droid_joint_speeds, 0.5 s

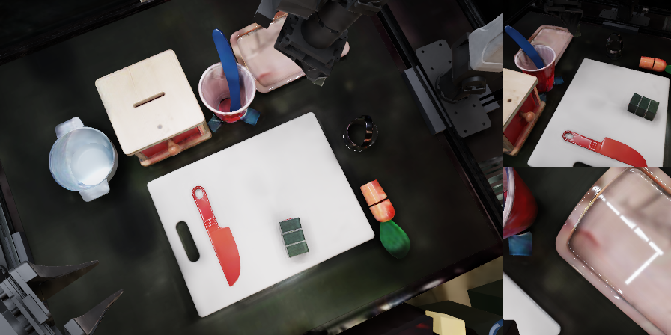R joints -26 87 63 -50 1 20, 115 -214 100, 13 24 -96, 70 -71 -8, 34. L joints -42 65 64 -50 -50 -43, -90 202 246, 30 -82 -49, -94 -35 1, 45. Camera -117 14 735, 17 -8 -98, -40 -92 0

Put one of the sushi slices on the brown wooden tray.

[-0.23, 0.56, 0.19, 0.13, 0.25, 0.73, 1.00, 0.00, 0.00, 0.00, 0.00, 0.00, 0.00, 0.40]
